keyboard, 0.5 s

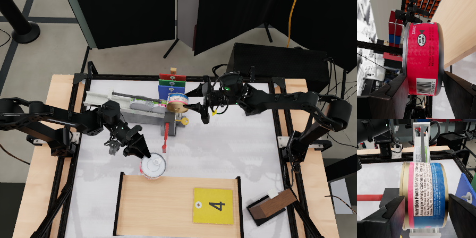R 43 860 451, -94 32 8, 9 2 100, 40. L -94 859 237, 72 11 -69, -24 97 -9, 32. Camera 1066, 1 92 40, 100 -1 0

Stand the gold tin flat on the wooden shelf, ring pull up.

R> d13 r17 s10 k4 q1 x40 L> a20 r2 w19 k2 q7 j8 x32
